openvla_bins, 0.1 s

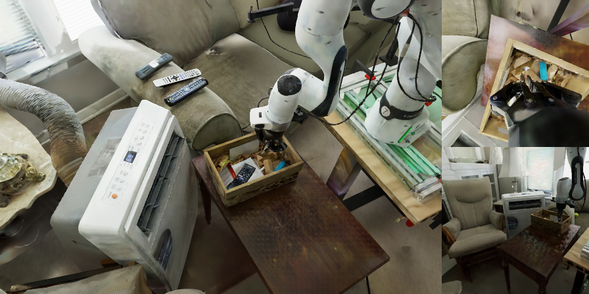R 170 7 1160, -7 53 84, 72 61 -33, 14. Camera 1023, 0 -60 -80

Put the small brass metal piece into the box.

128 130 130 128 128 128 0
